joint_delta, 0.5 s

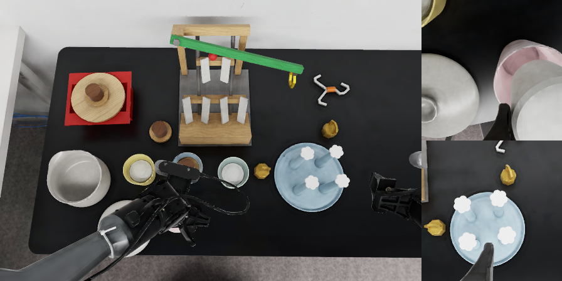R joints -9 51 -45 3 54 -3, 227 -323 329, 55 -7 -83, -13 -99 0, 82. L joints -50 102 -57 1 48 -36, 199 65 148, 0 0 -100, -28 -96 0, 59. Camera 149 -6 859, 28 -1 -96, -2 -100 0

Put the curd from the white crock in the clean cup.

R500500500500500500501 L498547532501427497488
